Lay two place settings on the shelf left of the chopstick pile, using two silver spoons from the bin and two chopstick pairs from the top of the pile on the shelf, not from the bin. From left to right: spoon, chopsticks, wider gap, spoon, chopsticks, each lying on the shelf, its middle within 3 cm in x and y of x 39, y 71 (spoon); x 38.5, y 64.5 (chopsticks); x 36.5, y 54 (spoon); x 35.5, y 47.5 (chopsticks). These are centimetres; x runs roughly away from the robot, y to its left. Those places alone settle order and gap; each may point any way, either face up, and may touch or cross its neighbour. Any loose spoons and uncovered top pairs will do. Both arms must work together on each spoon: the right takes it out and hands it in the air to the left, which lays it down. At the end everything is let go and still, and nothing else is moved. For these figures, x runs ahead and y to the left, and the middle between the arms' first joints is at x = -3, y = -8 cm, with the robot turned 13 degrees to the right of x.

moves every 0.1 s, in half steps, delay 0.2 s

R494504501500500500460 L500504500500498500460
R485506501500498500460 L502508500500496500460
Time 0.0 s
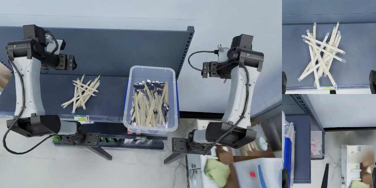C560 R586643365501589546600501496098 L410640373505587549600498494098

R469514502500496500460 L504518501500490500460
R453516500500496500460 L506522501500484500465
R436520501502496500469 L508526502502476500475
R432520502502498498489 L507530504504470501492
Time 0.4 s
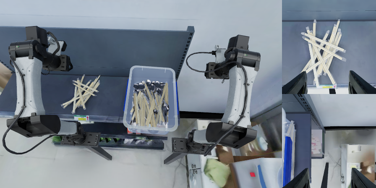C560 R583646365500590544600501498039 L411643373504589546600498496041

R430522504504498499500 L507538506506464499500
R431524506504500499500 L505542507506458499500
R433524507504502501500 L504542511508454500500
R435522509504502501500 L503540513508454502500
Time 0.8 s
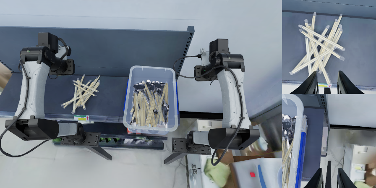C560 R570651365497591542600501506019 L414650371499590543600498507025

R435522509506502501500 L503542513508452502500
R433524509506502499500 L501542513508452502500
R432526511504502499500 L500542510508450502500
R432526513504502501500 L500542510508450502500
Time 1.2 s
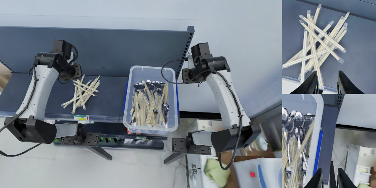C560 R558657366495591542599500511019 L416660371490591540597499525025

R434530515502502500500 L500546510508452502500
R432534514502502500500 L502550511506452501500
R430532514502502498500 L502554509504452501500
R430532514502500500500 L502552509504452501500
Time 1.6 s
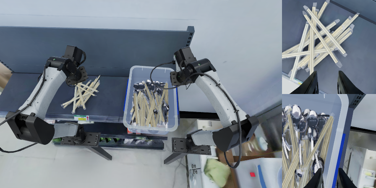C560 R545662366493591541599500516019 L418668371482591538590500544025

R430532514502500500500 L503554507504452503500
R430534514502500500500 L503554505504452503500
R430534514502500498500 L503554505504454503500
R430534514502500498500 L504554503504454503500
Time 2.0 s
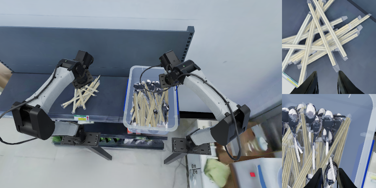C560 R532668367492591540598500520019 L421677372475591532579501561025

R434538513502500498500 L502554502503456505500
R434540511504498501500 L504556501501460504500
R443540511504498501500 L500550500501466504500
R454542507 L498542498503474505500
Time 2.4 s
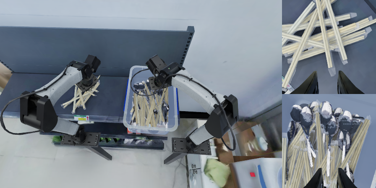C560 R521675368491592539597499525019 L423687372469592525566501575025

R466540507502500500500 L498532498503480505500
R480526506 L496520497503486507500
R482520507 L494516499501490506500
R483518505502500498500 L493514496499494506500
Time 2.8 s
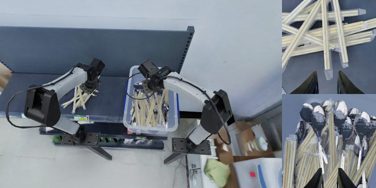C560 R513681368490592538596499527019 L424693372467592522557500582025

R483522503 L491516494498496508500
R487524501 L491516492496496507500
R489522502 L491516492496496507500
R494516501 L491512492496496507500
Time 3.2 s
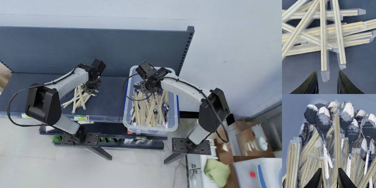C560 R510684368488591539596500529019 L425695373467592523554499584025

R494516501500502498500 L491512492496498507500
R494516501 L492512490496498507500
R494518501 L492512490496498509500
R496514501 L490510490496498509500
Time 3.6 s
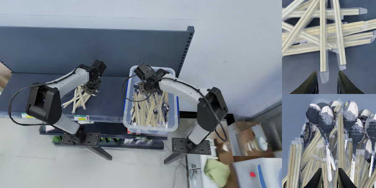C560 R509686368488591539596500529019 L425696373467592522553498585025

R500510500 L489508492496500509500
R502508500 L488506491496500507500
R502506500 L488504491496500507500
R502506500 L488504489496500509500
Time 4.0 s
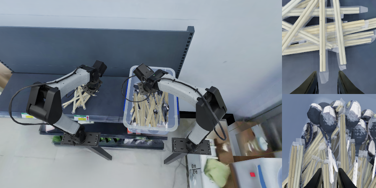C560 R508687369488591539596500529019 L425697373467592523553498585025

R502506498 L489502492496500507500
R502504498 L493502494497500505500
L495502495
L497502495
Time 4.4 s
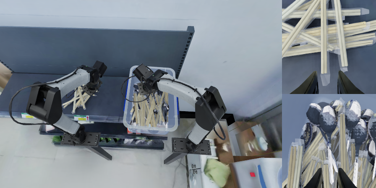C560 R508687369489591539596500528019 L424698373465591523553499585025

L499500496
hold
hold
hold
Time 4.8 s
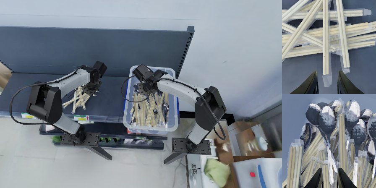C560 R508687369489591539596499528019 L424698373464591522553501585025

hold
hold
R502506502499498504500 L500502500
R501510504500498508500 L500506502
R499518514500500520500 L498512502
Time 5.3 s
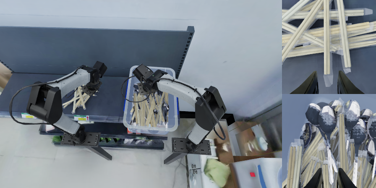C560 R508688369490591539596499528019 L424698372464591521553501585025

R491518525501500533500 L495520503
R486518538504500548500 L493526505
R479512545507498557500 L492530509
R468506548511496566500 L491534512
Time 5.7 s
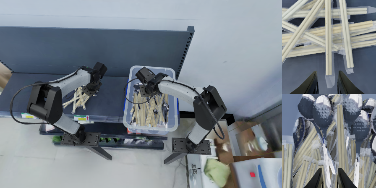C560 R511696368487593536597504525019 L424700372463591520553502585025

R458498553514496568500 L491538514
R456480544515494554500 L495526513
R453474541517492548500 L499522514
R453478537516494542500 L499516514505502497500
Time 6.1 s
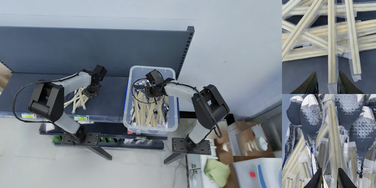C560 R513705372470589535595524520019 L422705371463591519553504585025

R465494530511496537500 L498518512
R475496523506496528500 L498514510
R473492521508496522500 L498510510
R474486519508496520500 L498508508
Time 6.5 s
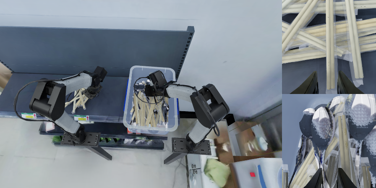C560 R509707375457582538590537522019 L422708372463591520554503584025

R474492515507496518500 L498510508
R477498512505496515500 L499510506
R480496510505498513500 L499508506
R480494508506498511500 L497508505
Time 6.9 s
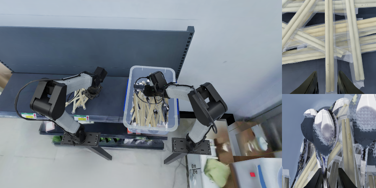C560 R507708376453579539588541523019 L422709372463591520554503584025

R480494506506496511500 L497508505
R484492509504496509500 L497508505
R486492507504496509500 L497506505
R487488505504496509500 L499502506
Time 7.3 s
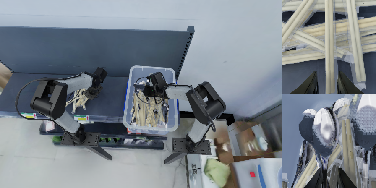C560 R507709377452578540588543522019 L422710372463591520554503584025

R487488505504496509500 L499502504
R489488504503496507500 L497502504
R489488504503496507500 L497502504
R489490504503496507500
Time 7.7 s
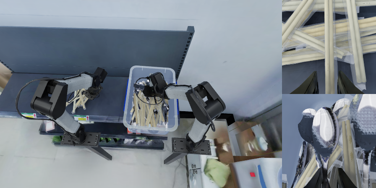C560 R506710377451578540587543522019 L422711372463591521554503584025

R491490504503498507500
R493492505
R497496504
hold
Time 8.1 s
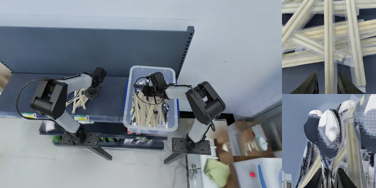C560 R505709378449576540586545524019 L421711373463591521554502584025

hold
hold
hold
R500500500500500498481 L502500500500500500475
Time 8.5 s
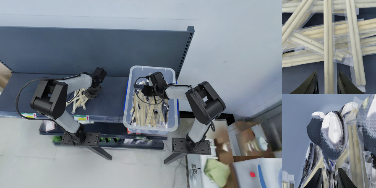C560 R505708378448575540585546525019 L422711373464591521554502584025

R500500500500500498481 L500500500500500500475
R502500500500500500495 L500500500500500500492
R504502501500500498495 L500500500500500500492
R502502500500500498495 L500500500500500500492
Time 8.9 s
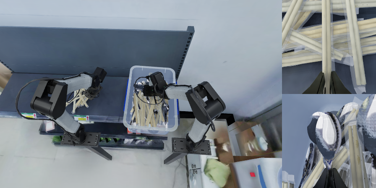C560 R505708378448575540585546524006 L422711373464591521554502584009

R500496498 L500494500
R504490499 L500488500
R509478498 L498472500
R511466496 L497454504
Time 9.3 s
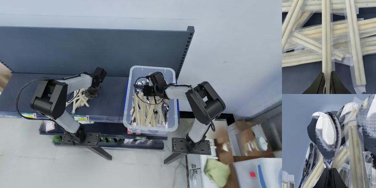C560 R505708378448575540585546524005 L422711373464591521554502584009

R509460494 L485438505504504499492
R507454495 L472428508506510499492
R504456503 L448436504506516501492
R500462508505500503496 L436446503504522503492
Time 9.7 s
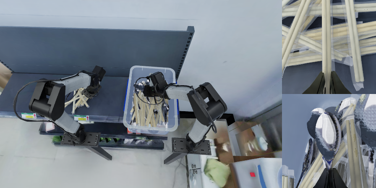C560 R506707376449577538586545523005 L420707372464591521554502584009

R498466510505500503496 L429462500502528502492
R498468512505500503496 L426478491499532504492
R498466512507500504496 L429490487499536504492
R495466513507500504496 L432494492504538503492
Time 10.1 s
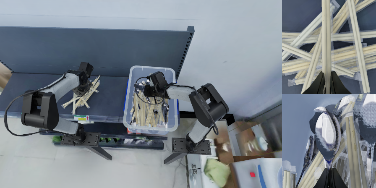C560 R506706375450578537586545523005 L409699371465591524559501581009

R496470511507500504496 L433496496508540502492
R498478508505500503495 L433498498510542502492
R501492504 L432498502512542502492
R502500500 L434496505511544504492
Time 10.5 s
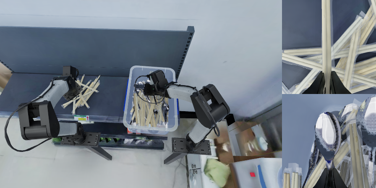C560 R506703376448576539586546524006 L395701366468591525567503574009

L433494509513544505492
L432492511515544505492
L431492510515544505492
L429492510515546507492
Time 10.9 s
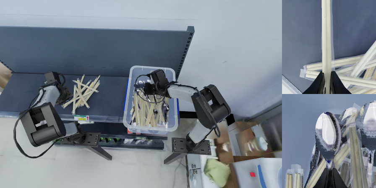C560 R506702377448576540586546524006 L383703361473592529576502565009

L427496507513546507492
L427494509515546507492
L423492517516542510492
L417488524520540512492
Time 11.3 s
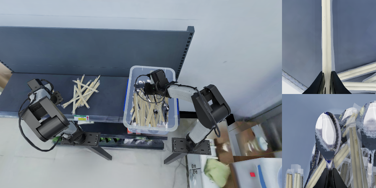C560 R506702377448576540586546524006 L371706356480592532584499554009

L415496525520534514492
L419502524518526514492
L439496528516520513492
L447494530516516513492
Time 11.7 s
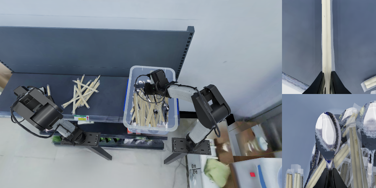C560 R506702377448576540586546524006 L360711353485592536590497544009

L449492530516512513492
L448496526514508511492
L452496523512506511492
L461498521511506508492
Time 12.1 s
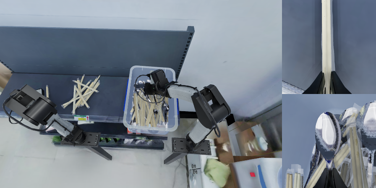C560 R506702377448576540585546524006 L355714353486591539592497539009

L470500518509504508492
L472502515507504506492
L475504511507502506492
L478504510505502505492
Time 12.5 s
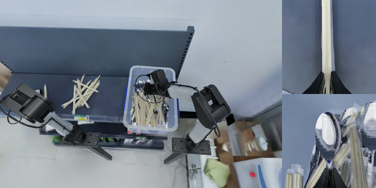C560 R506702377448576540585546524006 L351716355485590542593498537009

L482506509
L486508507
L489506506
L491504502
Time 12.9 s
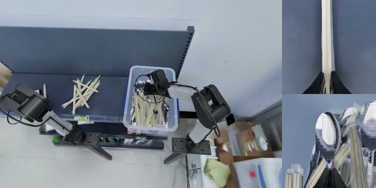C560 R506702377448576540586546524006 L349717355484588544593498536009

L494502501
L496502501
L496502501
L496502501
L496502501
L496502501
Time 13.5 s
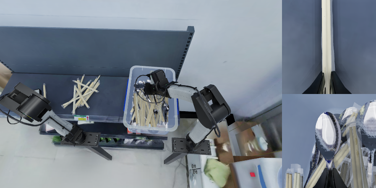C560 R506702377448576540585546524006 L349717356484588544593499536009

hold
hold
hold
hold
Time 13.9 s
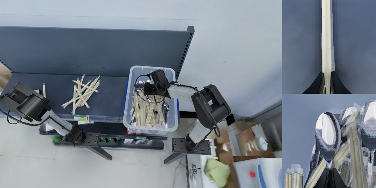C560 R506702377448576540585546524006 L348718356483588545593499536009

R500498500 L500498500500500500534
R500496500 L500496500500500500534
R500482498 L504480501500500500524
R503468496 L504462503
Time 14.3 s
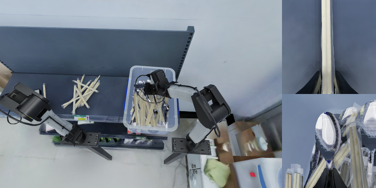C560 R506702377448576540585546524006 L348718356484588544593499536029

R505442495 L511440504505498497500
R505414495 L516418510509496498500
R502394498 L526402524518492491500
R503392495502498502495 L538402534526488483500
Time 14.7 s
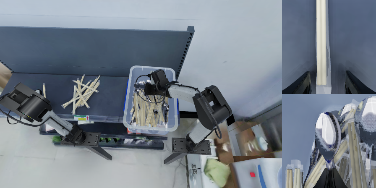C560 R507700376449577539586545523006 L350716354486590541593497537041

R502402490496498507495 L552410543531484470500
R499410485491496512495 L565416552536484463500
R490412488485494521495 L568414557539482459500
R480408490483494531495 L569410559541480459500
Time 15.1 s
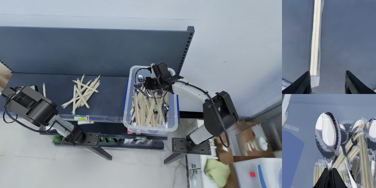C560 R506684376446574540584548526006 L354704357489588547589487543041

R464410495482494537495 L567406561543480460500
R452416494482494539495 L565402560543478460500
R438424502482498539495 L563402560543478458500
R429436510482500537495 L564402558543478458500
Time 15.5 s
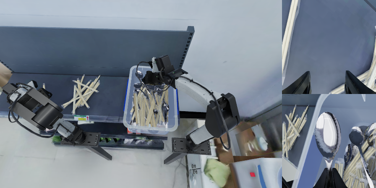C560 R502673376435568535576560525006 L363695363500581559579465549041

R419446518483502535495 L566404557543480458500
R410448520486502536495 L569406553543482458500
R407442524488504536495 L574414546541486458500
R409436526490506537495 L578420539540490457500
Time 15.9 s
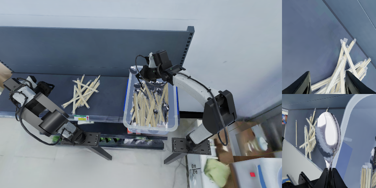C560 R493666378425559530565573519005 L371684370506570571564443551041

R406438528490506539495 L582428527537500459500
R407442526490508541495 L588430518537506459500
R404452521487508542495 L594434511537512461500
R402456519485508544495 L598434508538516463500
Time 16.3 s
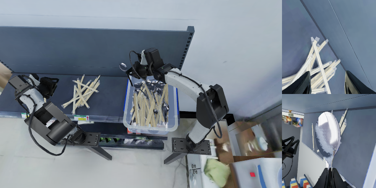C560 R480662380417549528554583513005 L382676374513558580547425546041

R400454518484508546495 L601432507538518463500
R400452520484510548495 L599432504538518463500
R402448521486512548495 L598430502538518463500
R401448522486512548495 L596430501538518465500
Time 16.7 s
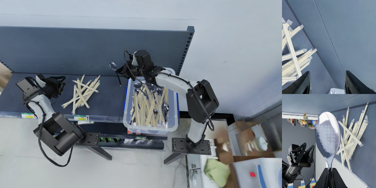C560 R465662381411537526539592503005 L396671374526543586532412535041

R403448523486514548495 L594426501538518465500
R405448525486514550495 L594424501538518465500
R409450524486516548495 L592424499537518467500
R413450525486516548495 L586426497537516471500
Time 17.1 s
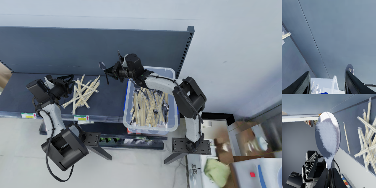C560 R450661381406523525521597493005 L410666374538526589516404522041

R442450523490514537495 L555436499531510480500
R459452520494512531495 L545440501525506487500
R471454521494512527495 L541450500522506492500
R471458521497510524495 L549456498521508496500
